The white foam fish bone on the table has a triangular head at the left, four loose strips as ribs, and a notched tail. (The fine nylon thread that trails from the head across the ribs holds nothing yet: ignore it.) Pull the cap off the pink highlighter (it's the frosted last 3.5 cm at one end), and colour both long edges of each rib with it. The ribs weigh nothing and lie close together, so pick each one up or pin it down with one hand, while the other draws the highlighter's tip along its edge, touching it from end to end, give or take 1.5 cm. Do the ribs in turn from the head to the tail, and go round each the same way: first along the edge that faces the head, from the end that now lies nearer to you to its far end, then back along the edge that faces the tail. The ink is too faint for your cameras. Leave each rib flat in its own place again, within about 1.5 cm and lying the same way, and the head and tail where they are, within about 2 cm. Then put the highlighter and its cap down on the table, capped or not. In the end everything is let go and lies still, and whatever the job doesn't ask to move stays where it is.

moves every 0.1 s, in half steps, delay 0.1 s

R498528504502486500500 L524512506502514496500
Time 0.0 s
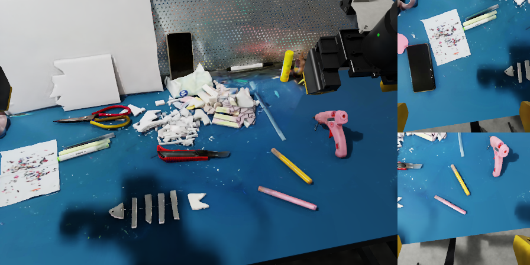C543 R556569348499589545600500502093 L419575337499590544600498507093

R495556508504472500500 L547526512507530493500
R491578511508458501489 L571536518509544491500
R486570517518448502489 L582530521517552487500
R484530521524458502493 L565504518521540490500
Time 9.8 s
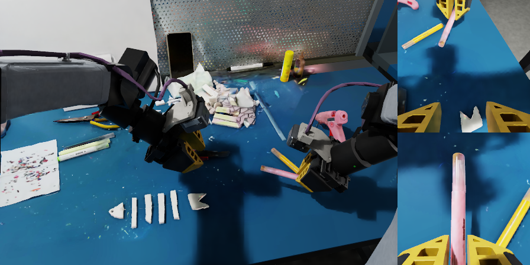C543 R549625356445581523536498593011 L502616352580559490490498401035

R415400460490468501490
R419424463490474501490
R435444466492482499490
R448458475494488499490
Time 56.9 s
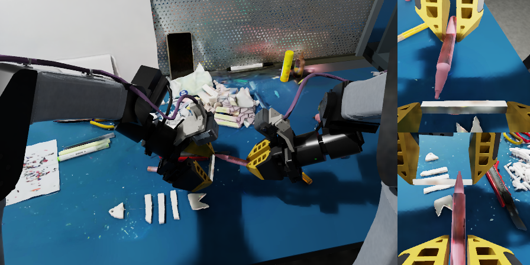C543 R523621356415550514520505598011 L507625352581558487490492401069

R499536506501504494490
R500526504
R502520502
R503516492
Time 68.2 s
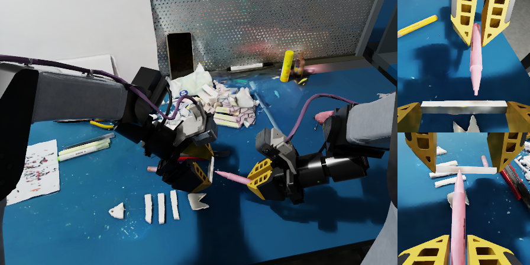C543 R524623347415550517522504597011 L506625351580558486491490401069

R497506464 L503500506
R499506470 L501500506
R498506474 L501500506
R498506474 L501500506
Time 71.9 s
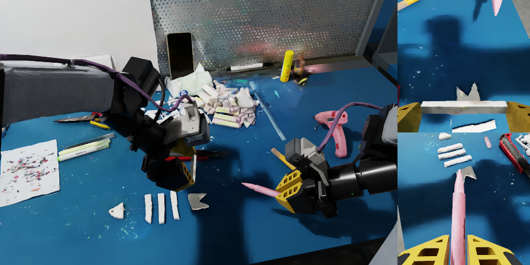C543 R537624341418555519527508596011 L494625351563578496500495400069

R510484525511508507490 L386532456494488572500
R508482527511508507490 L384536453494488572500
R508482527511508507490 L384544449491486574500
R508482527511508507490 L386550446489486573500
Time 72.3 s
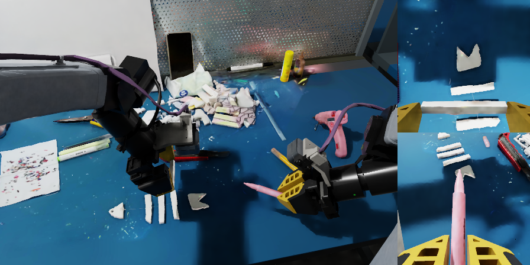C543 R537624341418555519527507596011 L482629350542591501507498400069

R508482527511508507490 L394556448489484573500
R508482527511508507490 L404554451492486570500
R508482527511508507490 L422542455491488557500
R508482527511508507490 L433540462492492547500
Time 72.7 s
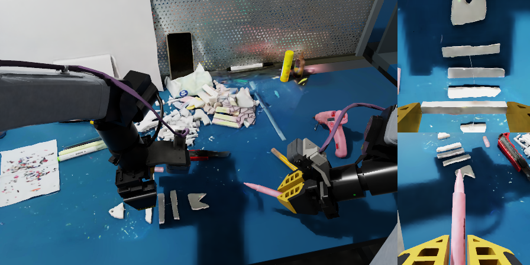C543 R537624341418555519527507596011 L473636347519598503513500401069

R508482525511508507490 L441540467491492537500
R506484525509506507490 L447542467491494533500
R504488522510504505490 L453542468489496529500
R504490520508504503490 L459536470490498527500
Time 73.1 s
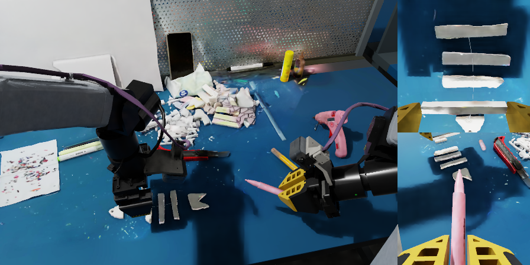C543 R538623341417552521529507595011 L469639346512599504517502401069

R504492518508502501490 L462536471490498525500
R504492518508502501490 L462538471488500525500
R504492518508502501490 L463540469488500523500
R504492518508502501490 L463542469488500523500
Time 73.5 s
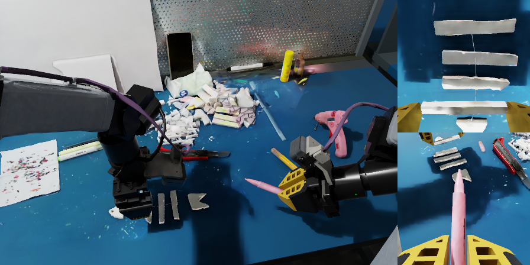C543 R538623341417552521529507595011 L469642347510599505517503401069

R504492518508502501490 L463536467488500523500
R504492518508502501490 L465530469488500523500
R504492518508502501490 L465524469488500523500
R504492518508502501490 L465524467486500523500
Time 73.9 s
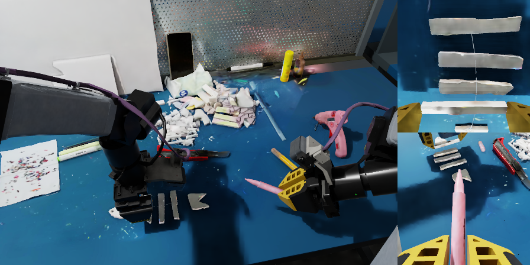C543 R538623341417552522529507595011 L469644347510599505517504402069

R505494516506502501490 L465522467486500523500
R505494514 L465522465486500523500
R503498508 L465520467486500521500
R501500506 L465520467486500521500
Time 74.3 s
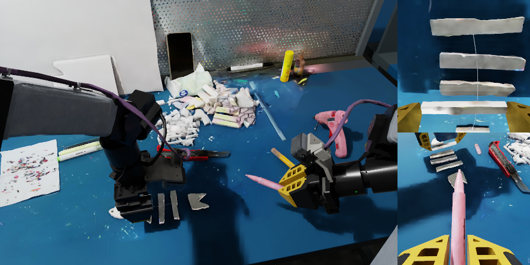C543 R538622343417551523530504595011 L469644347510599505517503402069

R502500504 L465520467486500521500
R502500504 L465520467486500521500
R502500504 L465520467486500521500
R502500504 L467518467488500521500
R502500504 L471514467488500517500
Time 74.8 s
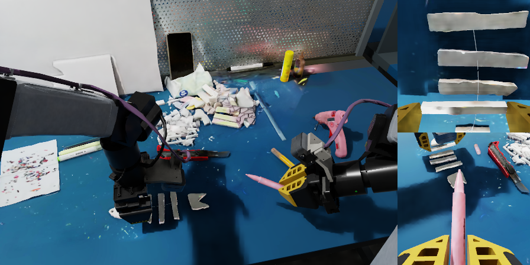C543 R538622343417551524530504595011 L467646346506600504517503402069

L480506474491500513500
L488502481491500509500
L489502483493500507500
L489500483493500505500
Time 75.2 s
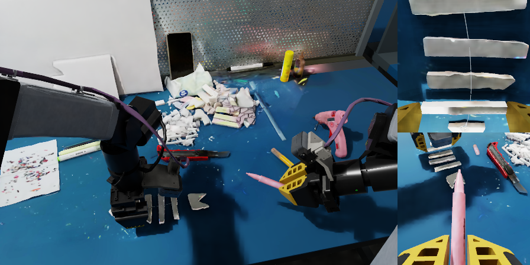C543 R538621344418551524530503595011 L465646345503600502517502401069

L491500485493500505500
L491500485493500505500
L491500485493500505500
L491500485493500505500
L491500485493500505500
L493500487493500505500
L495500490
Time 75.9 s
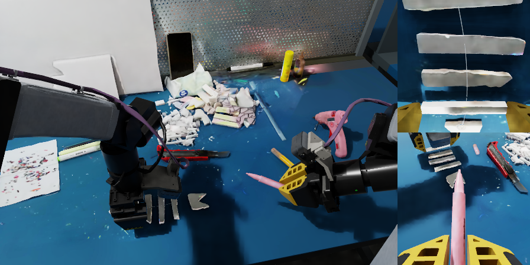C543 R538622344417551524530504595011 L465646343502600500517500401069

L498498496
L500498498
hold
hold
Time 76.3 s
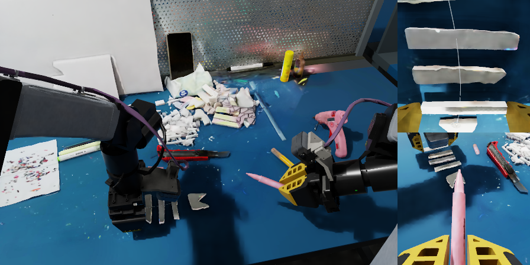C543 R538622344417551524530504595011 L464647342500600499517499401069

hold
L500502500
L498508498498500502500
L496514496496500502500
L497518494494500503500
L497518494494500503500
L497520494494500503500
L500500500500500500500
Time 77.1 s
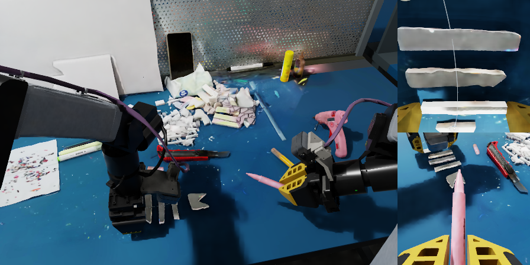C543 R538622344417551524530504595011 L464648342499600498517498401069

hold
L500498500
L500496500
L500494498
L500494498
L500492498
L500492498
L502486502502500498514
L504480504504500496511
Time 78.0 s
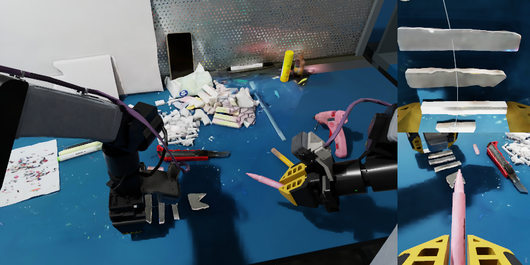C543 R538622344417551524530504595011 L464648342499600498517498401073

L505476509508500497507
L505474510510500495500
L511472513510500495500
L515468515512500495500
L521466516513502493500
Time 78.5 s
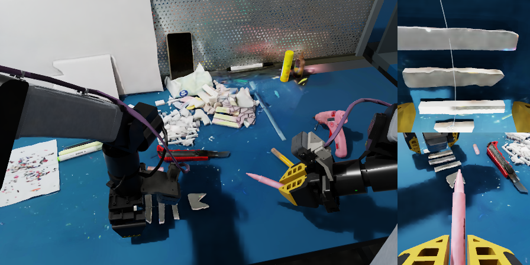C543 R538622344417551524530504595011 L464648341499600497516498401080

L524466518513502493508
L524466522513502493508
L528466525513500493500
L528466527511500493500
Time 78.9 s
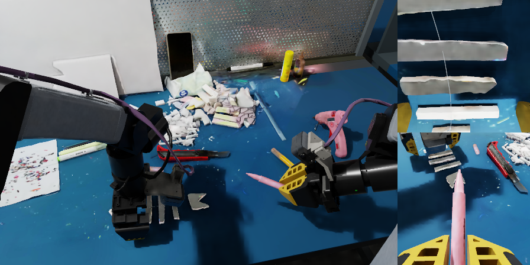C543 R538622344417551524530504595011 L466647341499600498515498401087

L528470525510500495500
L526476520509500495500
L527480516506502497500
L525484516
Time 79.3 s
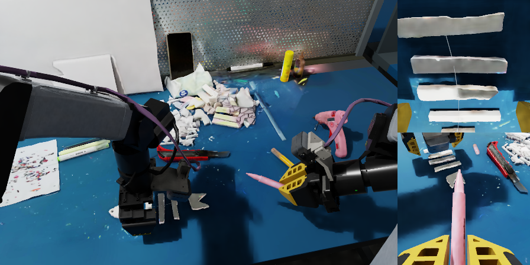C543 R538622344417551524530504595011 L470645343500600500514500401087

L521492516502500498500
L517500514
L511506509498500500500
L511506509498500500500
